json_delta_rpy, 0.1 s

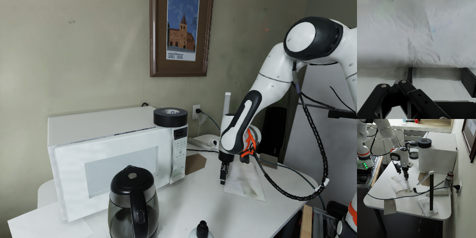R 453 -202 6, -1 0 -100, -28 96 0, 69. Camera 191 545 551, 58 -76 -30, -79 -61 4

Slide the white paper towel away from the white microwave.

{"arm": {"position": {"x": -2.8, "y": -0.1, "z": 0.0}, "rotation": {"roll": 0.1, "pitch": 0.1, "yaw": 0.7}}}
